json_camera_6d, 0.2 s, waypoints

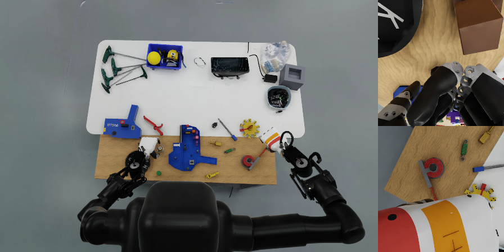R 348 88 1146, -19 38 90, -47 -84 26, 22, tips -40 128 184, -44 173 202, -46 125 145, -65 132 133, -87 137 128. L -157 117 1301, 50 26 83, 1 -96 29, 51, tips 35 96 196, 38 180 208, 41 119 149, 61 124 139, 84 127 136. Camera 1306, 0 -29 -96
{"right": {"position": [0.348, 0.088, 1.146], "rotation": [-0.863, 0.376, -0.338, -0.469, -0.845, 0.259], "gripper": 0.022, "thumb": [-0.040, 0.128, 0.184], "index": [-0.044, 0.173, 0.202], "middle": [-0.046, 0.125, 0.145], "ring": [-0.065, 0.132, 0.133], "little": [-0.087, 0.137, 0.128]}, "left": {"position": [-0.157, 0.117, 1.301], "rotation": [-0.868, 0.136, 0.477, 0.010, -0.956, 0.292], "gripper": 0.051, "thumb": [0.035, 0.096, 0.196], "index": [0.038, 0.180, 0.208], "middle": [0.041, 0.119, 0.149], "ring": [0.061, 0.124, 0.139], "little": [0.084, 0.127, 0.136]}}

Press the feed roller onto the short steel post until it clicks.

{"right": {"position": [0.348, 0.088, 1.146], "rotation": [-0.862, 0.378, -0.338, -0.471, -0.844, 0.258], "gripper": 0.028, "thumb": [-0.040, 0.128, 0.184], "index": [-0.044, 0.173, 0.202], "middle": [-0.046, 0.125, 0.145], "ring": [-0.065, 0.132, 0.133], "little": [-0.087, 0.137, 0.128]}, "left": {"position": [-0.153, 0.118, 1.304], "rotation": [-0.868, 0.137, 0.477, 0.009, -0.957, 0.291], "gripper": 0.057, "thumb": [0.035, 0.096, 0.196], "index": [0.038, 0.180, 0.208], "middle": [0.041, 0.119, 0.149], "ring": [0.061, 0.124, 0.139], "little": [0.084, 0.127, 0.136]}}
